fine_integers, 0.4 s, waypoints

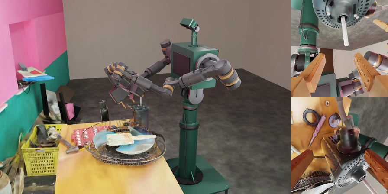R 405 -136 173, -49 8 -87, -87 -12 48, 65. L 358 -38 266, -66 -43 -61, 50 -86 7, 36. Camera 942 1678 911, -32 -88 -34, -94 34 0
40504,-13572,17277,20687,-18806,-6170,6455,35790,-3837,26621,25132,6246,-11944,3604

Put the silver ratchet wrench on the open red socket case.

47877,-10178,13324,23574,-22869,-6340,3211,37578,5098,26732,27397,1167,-6372,3564
